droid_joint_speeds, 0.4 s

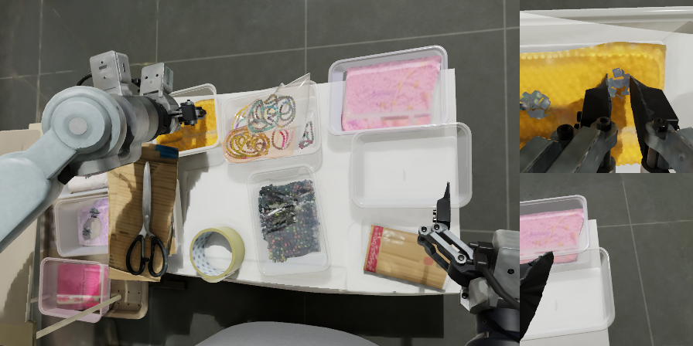R joints 24 12 -94 130 93 10 54, 454 -296 201, 79 -7 -61, -9 -100 0, 92. L joints -3 -60 55 -68 -129 34 -54, 595 159 23, 22 -1 -97, 10 -99 3, 13. Camera 448 -200 700, 4 33 -94, 1 -94 -33

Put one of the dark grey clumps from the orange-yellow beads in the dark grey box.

[0.00, 0.00, 0.00, 0.00, 0.00, 0.00, 0.00, 0.00, -0.19, 0.16, 0.02, -0.45, -0.36, -0.08, -0.39, 1.00]
